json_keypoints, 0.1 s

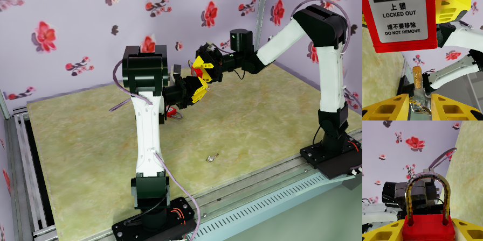R 355 -9 197, 6 100 -6, 22 -7 -97, 38. L 273 10 180, -8 -100 2, -32 5 95, 20. Camera -492 481 693, 72 -37 -58, -46 -89 0
{"right": {"points": [347.6, -129.0, 204.1, 348.4, -7.4, 225.3, 361.5, -11.5, 168.9]}, "left": {"points": [283.1, 129.4, 177.4, 266.6, 10.8, 198.9, 279.3, 8.8, 161.4]}}

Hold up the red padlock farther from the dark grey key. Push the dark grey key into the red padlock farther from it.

{"right": {"points": [347.6, -129.0, 204.1, 352.7, -8.8, 206.8, 357.2, -10.2, 187.4]}, "left": {"points": [294.2, 127.6, 177.2, 281.8, 8.4, 189.1, 288.1, 7.5, 170.2]}}
